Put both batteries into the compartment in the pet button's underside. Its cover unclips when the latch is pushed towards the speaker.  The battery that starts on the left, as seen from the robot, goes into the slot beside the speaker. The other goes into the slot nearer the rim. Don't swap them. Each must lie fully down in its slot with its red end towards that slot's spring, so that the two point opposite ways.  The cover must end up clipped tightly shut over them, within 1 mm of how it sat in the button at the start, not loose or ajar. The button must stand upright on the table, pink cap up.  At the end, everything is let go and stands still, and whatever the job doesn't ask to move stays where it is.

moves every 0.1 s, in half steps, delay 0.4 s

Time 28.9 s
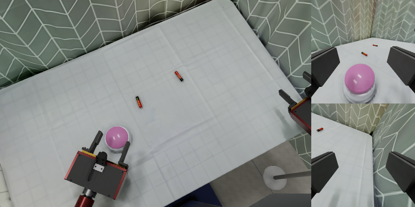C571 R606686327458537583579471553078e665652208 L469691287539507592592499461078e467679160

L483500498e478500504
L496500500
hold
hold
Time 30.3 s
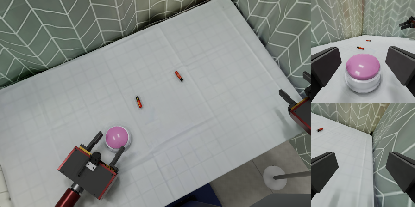C571 R606686327458537583579471553078e665652208 L466699287555507583583500445072e450681167

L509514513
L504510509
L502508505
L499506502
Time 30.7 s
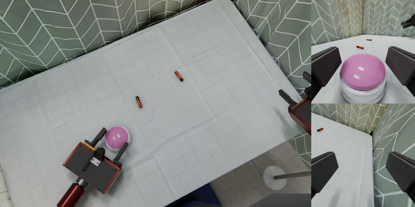C571 R606686327458537583579471553078e665652208 L469702291555507583583500445072e451681170

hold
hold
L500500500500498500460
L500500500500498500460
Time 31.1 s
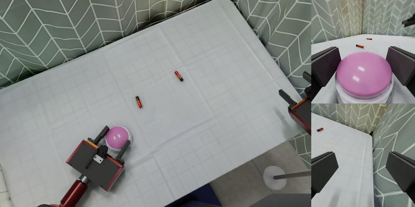C571 R606686327458537583579471553078e665652208 L470704293555507583583500445072e451681172

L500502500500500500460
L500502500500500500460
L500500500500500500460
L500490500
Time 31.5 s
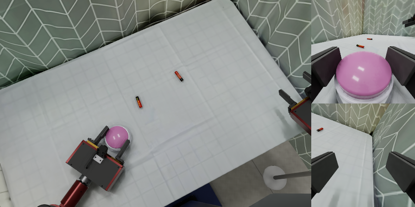C571 R606686327458537583579471553078e665652208 L469704293555507583584500445070e452681172

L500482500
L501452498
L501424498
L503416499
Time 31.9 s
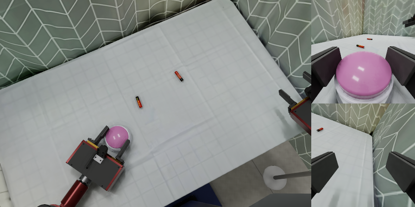C571 R606686327458537583579471553078e665652208 L469704293555507583584500445070e452681172

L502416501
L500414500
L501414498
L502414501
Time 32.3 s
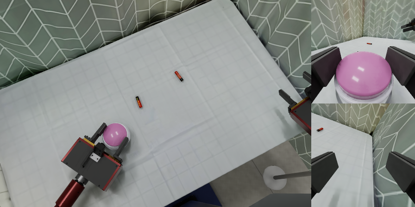C571 R606686327458537583579471553078e665652208 L469692293555507583584499445070e452681170

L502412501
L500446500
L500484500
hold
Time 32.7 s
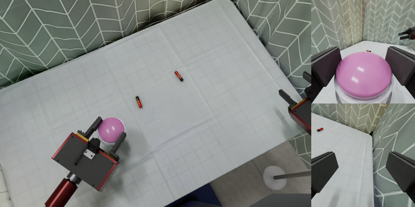C571 R606686327458537583579471553078e665652208 L469674292555507583584499445070e453681171

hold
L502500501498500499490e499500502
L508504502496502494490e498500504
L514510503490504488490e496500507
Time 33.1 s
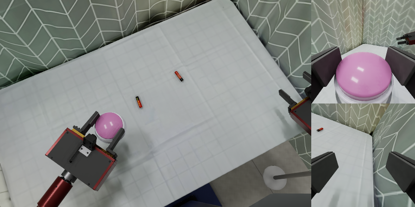C571 R606686327458537583579471553078e665652208 L469666293556506583583500444070e453681173

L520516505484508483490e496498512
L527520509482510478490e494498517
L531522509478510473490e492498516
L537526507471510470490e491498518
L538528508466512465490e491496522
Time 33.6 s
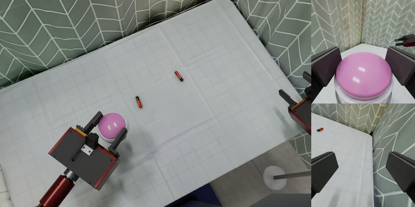C571 R606686327458537583579471553078e665652208 L472668293558507581581491442070e453681174

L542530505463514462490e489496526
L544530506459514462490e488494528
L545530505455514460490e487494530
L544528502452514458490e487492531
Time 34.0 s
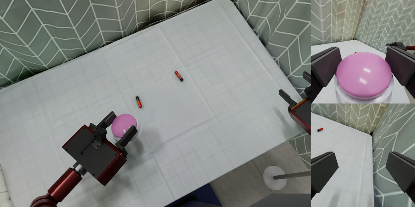C571 R606686327458537583579471553078e665652208 L479673295566508575571462441070e451680178

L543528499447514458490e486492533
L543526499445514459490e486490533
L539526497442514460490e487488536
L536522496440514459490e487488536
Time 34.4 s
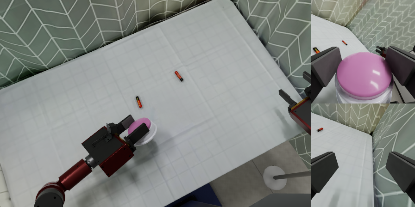C571 R606686327458537583579471553078e665652208 L489680295576509564548425454070e448679184

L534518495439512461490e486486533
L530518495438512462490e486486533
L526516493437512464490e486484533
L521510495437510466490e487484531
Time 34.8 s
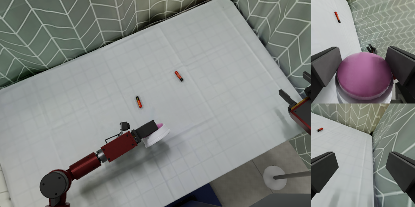C571 R606686327458537583579471553078e665652208 L498686295585508551516402489070e446677191

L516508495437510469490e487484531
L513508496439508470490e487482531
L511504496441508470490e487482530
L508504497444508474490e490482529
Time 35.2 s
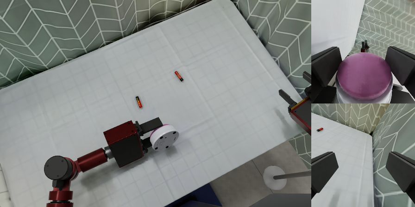C571 R606686327458537583579471553078e665652208 L504689293591505540488408537070e443674198

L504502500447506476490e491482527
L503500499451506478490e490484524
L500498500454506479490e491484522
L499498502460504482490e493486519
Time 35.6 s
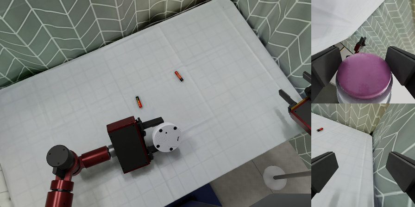C571 R606686327458537583579471553078e665652208 L507691291594500533474439575070e440670204

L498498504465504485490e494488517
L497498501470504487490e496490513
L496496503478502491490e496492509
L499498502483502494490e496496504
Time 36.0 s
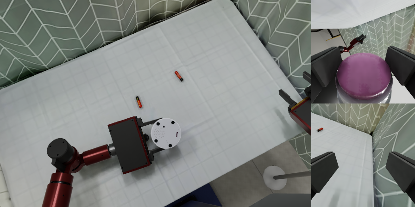C571 R606686327458537583579471553078e665652208 L507691291595496530470475592070e438667209

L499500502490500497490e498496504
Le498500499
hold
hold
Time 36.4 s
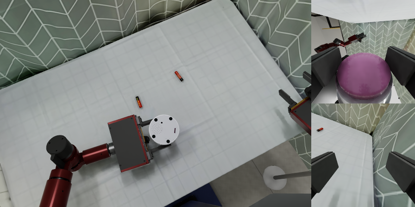C571 R606686327458537583579471553078e665652208 L507691291596493529471497596070e437665212

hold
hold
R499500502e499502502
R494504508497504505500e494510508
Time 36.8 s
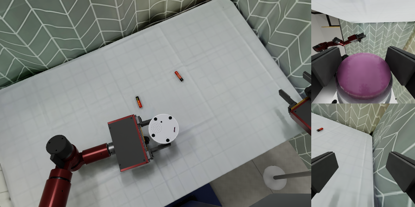C571 R606686327458537583579471553078e665653208 L507691292596493529471500596070e437665212

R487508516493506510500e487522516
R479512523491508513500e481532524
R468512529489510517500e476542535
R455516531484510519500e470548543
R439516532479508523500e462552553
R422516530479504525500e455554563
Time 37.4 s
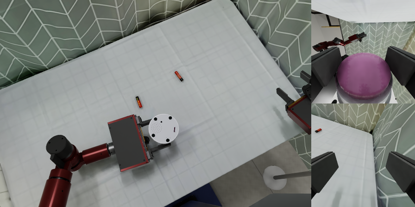C571 R604688329459539583582477552078e663656210 L507691292595493529471500596070e437665212

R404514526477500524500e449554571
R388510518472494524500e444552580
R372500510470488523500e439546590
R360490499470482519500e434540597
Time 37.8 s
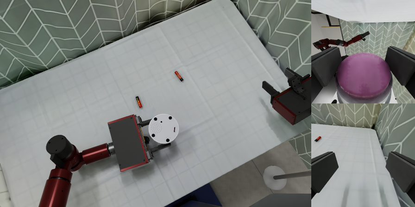C571 R594692335459544580588497547078e656666220 L507691292595493529471500596070e437665212

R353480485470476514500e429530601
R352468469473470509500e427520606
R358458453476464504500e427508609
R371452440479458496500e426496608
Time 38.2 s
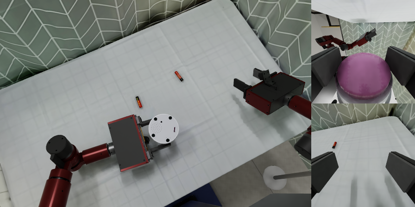C571 R570696337447554565584522550078e644675237 L507691292595493529471500596070e437665212

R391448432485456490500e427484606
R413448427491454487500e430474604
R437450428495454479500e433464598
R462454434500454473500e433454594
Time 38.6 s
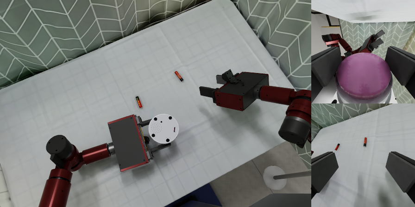C571 R540691327432564537569538562078e629679259 L507691292595493529471500596070e437665212

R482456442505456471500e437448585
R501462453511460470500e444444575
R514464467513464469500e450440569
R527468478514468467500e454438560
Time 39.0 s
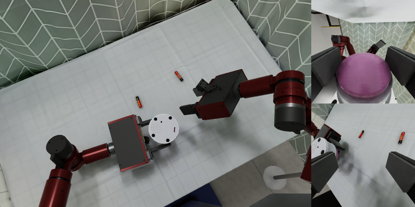C571 R524682311435575507550535579078e615673280 L507691292595493529471500596070e437665212

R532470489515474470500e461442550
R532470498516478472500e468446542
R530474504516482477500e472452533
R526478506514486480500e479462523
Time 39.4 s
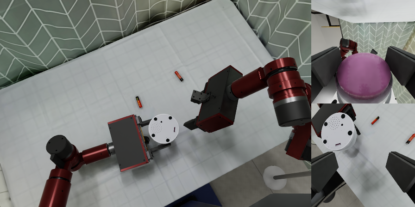C571 R526676301455589496531520593078e603661295 L507691292595493529471500596070e437665212

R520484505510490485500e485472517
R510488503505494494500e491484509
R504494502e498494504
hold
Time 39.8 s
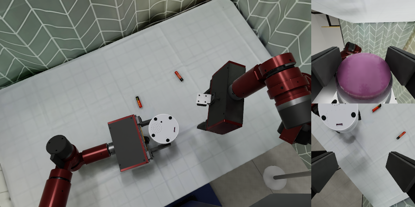C571 R533670300474597501518504598078e597651303 L507691292595493529471500596070e437665212

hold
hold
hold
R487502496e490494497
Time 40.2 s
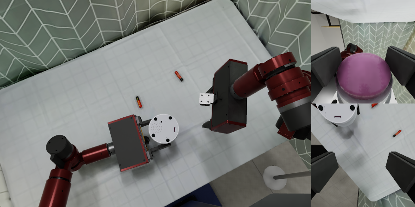C571 R535668300479598503515500599078e595648305 L507691292595493529471500596070e437665212

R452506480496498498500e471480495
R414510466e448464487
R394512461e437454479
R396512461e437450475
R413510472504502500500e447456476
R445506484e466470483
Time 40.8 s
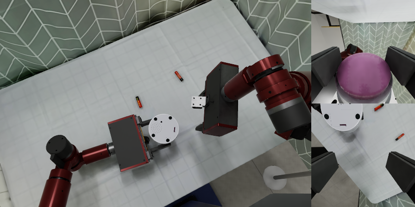C571 R528670298479598501514502599078e591645304 L507691292595493529471500596070e437665212

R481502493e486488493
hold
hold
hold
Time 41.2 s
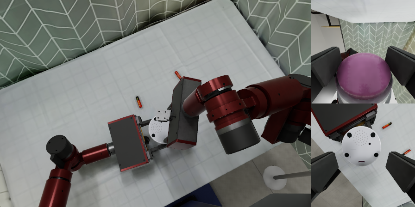C571 R509672291479598503515501599078e581637300 L507691292595493529471500596070e437665212

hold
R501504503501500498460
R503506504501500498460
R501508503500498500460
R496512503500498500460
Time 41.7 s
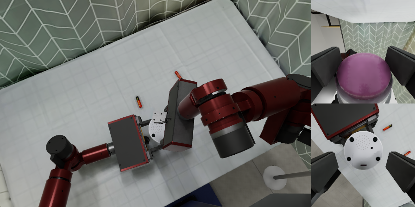C571 R507672290479598503515500599078e579635300 L507691292595493529471500596070e437665212

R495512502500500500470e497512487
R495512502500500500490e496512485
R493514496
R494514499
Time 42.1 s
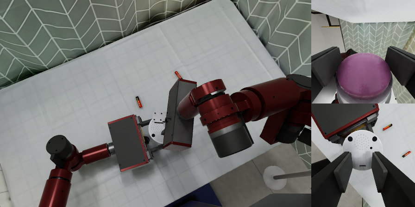C571 R507674291480598503514500599020e579636299 L507691292595493529471500596070e437665212

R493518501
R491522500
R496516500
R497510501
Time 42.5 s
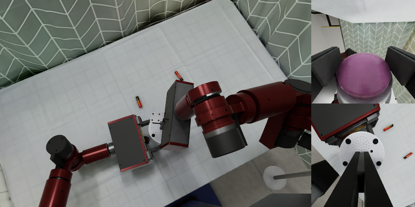C571 R506676291480598503514500599000e579638298 L507691292595493529471500596070e437665212

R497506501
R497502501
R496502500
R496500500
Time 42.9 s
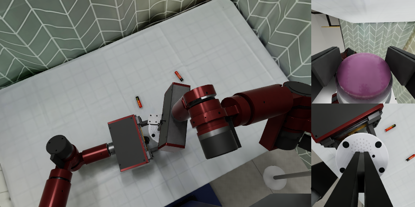C571 R504679291480598503514500599000e579639297 L507691292595493529471500596070e437665212

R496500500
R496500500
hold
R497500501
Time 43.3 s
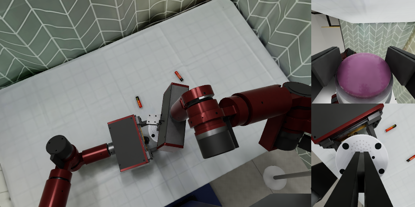C571 R504680292480598503514500599000e579639296 L507691292595494529471500596070e437665212

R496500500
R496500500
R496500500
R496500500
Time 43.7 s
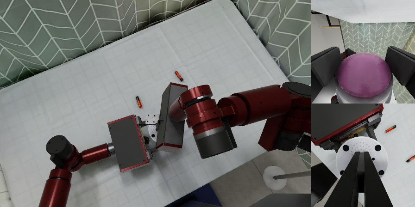C571 R503680292480598503514500599000e578638296 L507691292595494529471500596070e437665212

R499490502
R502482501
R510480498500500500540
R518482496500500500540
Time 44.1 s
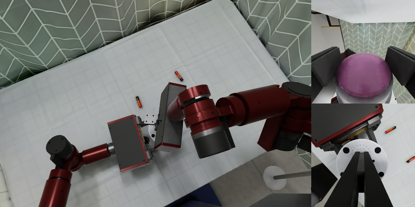C571 R502680292480598503514500599000e578637296 L507691292595494529471500596070e437665212

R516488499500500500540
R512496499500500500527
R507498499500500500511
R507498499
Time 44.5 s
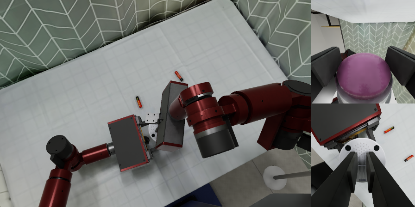C571 R504677292480598503514499599023e578637297 L507691292595493529471500596070e437665212

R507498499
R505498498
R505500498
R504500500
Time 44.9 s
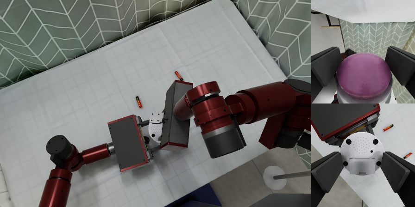C571 R506675291480598504514499599061e579637297 L507691292595493529471500596070e437665212

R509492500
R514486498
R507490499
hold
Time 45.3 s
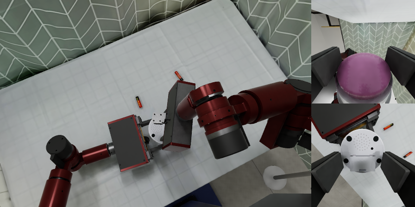C571 R507675291480598504514499599061e579638298 L507691292595493529471500596070e437665212

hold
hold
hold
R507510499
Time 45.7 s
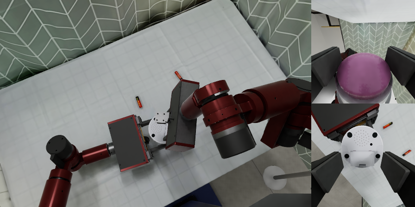C571 R509673291480598503514499599061e580638298 L507691292595493529471500596070e437665212

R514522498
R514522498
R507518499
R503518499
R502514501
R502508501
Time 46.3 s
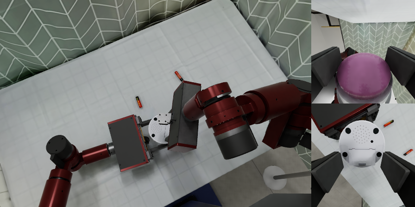C571 R511676291480598504514499599061e581640299 L507691292595493529471500596070e437665212

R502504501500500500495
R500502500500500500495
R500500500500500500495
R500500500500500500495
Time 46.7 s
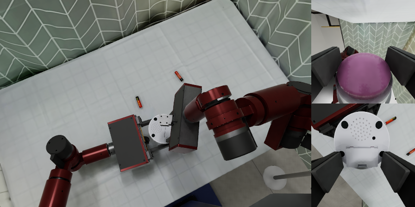C571 R511679291480598503514499599061e583642298 L507691292595493529471500596070e437665212

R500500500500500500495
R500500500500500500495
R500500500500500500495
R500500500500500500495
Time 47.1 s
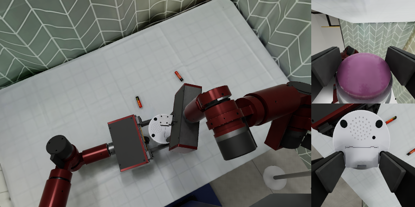C571 R511679291480598503514500599054e583642298 L507691292595493529471500596070e437665212

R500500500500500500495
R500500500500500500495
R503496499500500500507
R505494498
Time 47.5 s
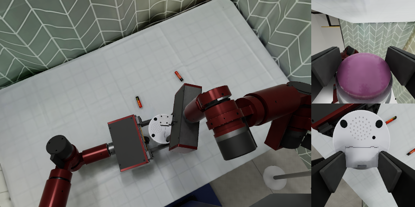C571 R511679291480598503514500599049e583642298 L507691292595493529471500596070e437665212

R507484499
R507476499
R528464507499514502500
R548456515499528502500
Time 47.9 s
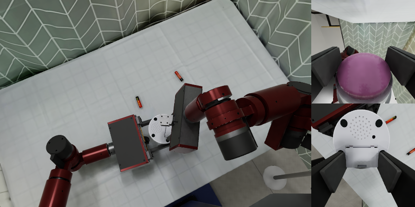C571 R512679290480598503514499599049e583642299 L507691292595494529471500596070e437665212

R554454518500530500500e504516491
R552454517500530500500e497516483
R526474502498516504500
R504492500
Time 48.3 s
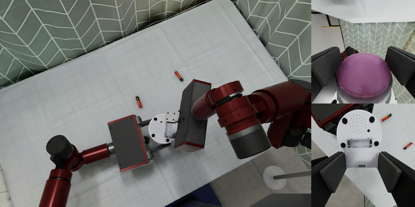C571 R517672291480598505522500598049e583642299 L507691292595494529471500596070e437665212

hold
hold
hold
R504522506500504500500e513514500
